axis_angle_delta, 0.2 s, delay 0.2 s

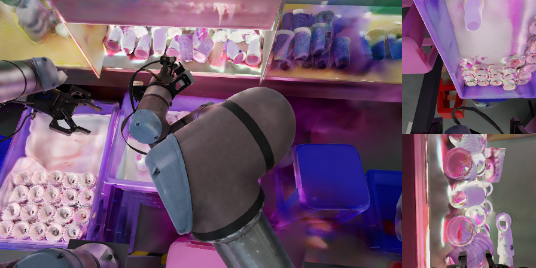R 622 170 73, 94 -6 -33, 33 -2 94, 21. L 405 379 58, -15 -82 -56, 99 -17 -2, 75. Camera 72 3 751, 41 7 -91, 9 -100 -4

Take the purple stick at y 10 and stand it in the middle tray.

right position: 0.0 0.5 -0.1; rotation: -0.04 0.09 -1.00 0.3; gripper: 2.2
left position: 0.8 2.1 4.1; rotation: -0.99 0.09 0.14 14.1; gripper: 7.4
